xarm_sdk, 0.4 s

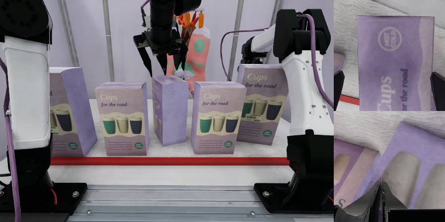R 343 -272 112, -18 42 -89, -12 -91 -40, 2. L 265 21 269, 67 8 -74, 32 -93 19, 85. Camera -250 7 338, 92 1 -39, 1 -100 0
right.set_servo_cartesian([343.2, -272.1, 111.6, -155.7, 12.1, -1.9])
right.set_gripper_position(21)
left.set_servo_cartesian([265.0, 21.0, 269.4, 165.7, -40.2, 28.6])
left.set_gripper_position(841)

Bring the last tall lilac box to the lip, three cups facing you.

right.set_servo_cartesian([304.0, -251.5, 125.2, -160.8, 16.2, 1.7])
right.set_gripper_position(29)
left.set_servo_cartesian([264.5, 18.5, 268.8, 165.9, -40.2, 28.4])
left.set_gripper_position(848)
